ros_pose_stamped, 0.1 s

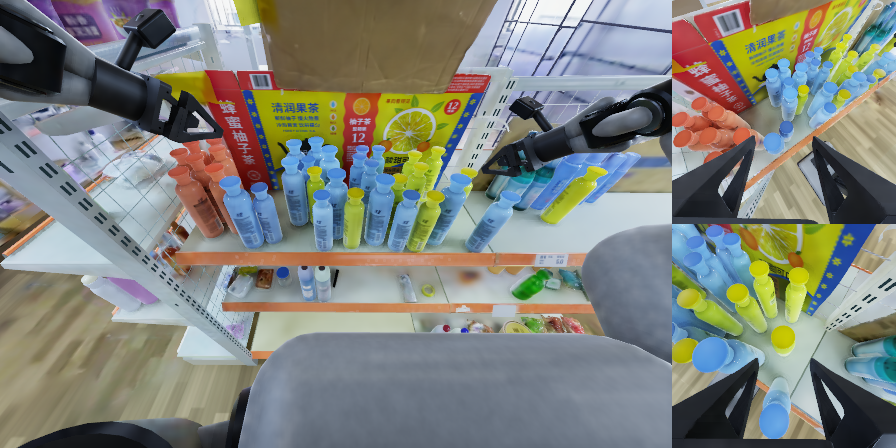R 524 -318 222, 56 35 -75, 53 -85 0, 62. L 440 288 344, 63 -44 -64, -57 -82 0, 69. Base. Camera 66 60 494, 69 0 -72, 1 -100 0
right_pose: {position: {x: 0.5239, y: -0.3181, z: 0.2221}, orientation: {x: -0.900, y: -0.257, z: -0.338, w: 0.099}}
right_gripper: {position: 0.0618}
left_pose: {position: {x: 0.4398, y: 0.2876, z: 0.3441}, orientation: {x: 0.864, y: -0.272, z: 0.405, w: 0.125}}
left_gripper: {position: 0.0691}
base: {forward: 0.0000, left: 0.0000, turn_left: 0.000}

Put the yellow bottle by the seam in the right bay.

right_pose: {position: {x: 0.5227, y: -0.3114, z: 0.2211}, orientation: {x: -0.899, y: -0.259, z: -0.336, w: 0.105}}
right_gripper: {position: 0.0629}
left_pose: {position: {x: 0.4398, y: 0.2877, z: 0.3442}, orientation: {x: 0.864, y: -0.273, z: 0.404, w: 0.125}}
left_gripper: {position: 0.0703}
